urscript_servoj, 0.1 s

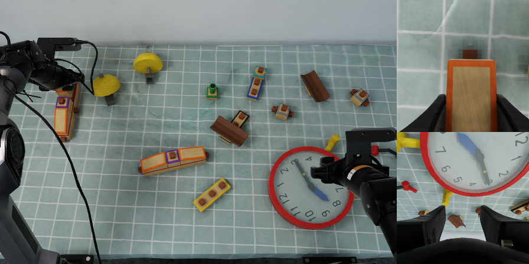R joints 3 55 -30 -7 37 7, 234 -297 138, 52 -2 -85, -2 100 -4, 47. L joints 7 119 -89 -7 48 12, 469 353 66, 28 0 -96, 0 -100 0, 31. Camera -7 -3 852, 40 0 -92, 1 -100 0
servoj([0.0563, 0.9673, -0.5260, -0.1224, 0.6530, 0.1279]) # right
rq_move(134) # right
servoj([0.1216, 2.0819, -1.5555, -0.1272, 0.8446, 0.2028]) # left
rq_move(175) # left

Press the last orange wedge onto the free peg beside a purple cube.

servoj([0.0420, 0.9516, -0.5337, -0.1130, 0.6490, 0.1063]) # right
rq_move(132) # right
servoj([0.1192, 2.1027, -1.5440, -0.1254, 0.8380, 0.2098]) # left
rq_move(255) # left
